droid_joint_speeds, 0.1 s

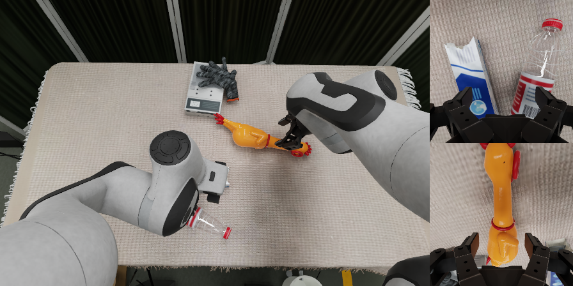R joints 0 19 -1 -125 40 141 23, 564 -200 108, 7 40 -91, -98 20 1, 62. L joints -17 1 -11 -151 -11 154 37, 379 40 104, -2 -9 -100, -99 17 0, 85. Camera 229 -6 844, 37 1 -93, 4 -100 1

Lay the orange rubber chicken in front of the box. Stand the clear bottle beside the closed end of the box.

[0.00, 0.00, 0.00, 0.00, 0.00, 0.00, 0.00, 0.27, -0.05, 0.00, 0.04, 0.00, 0.00, 0.01, -0.01, 0.00]
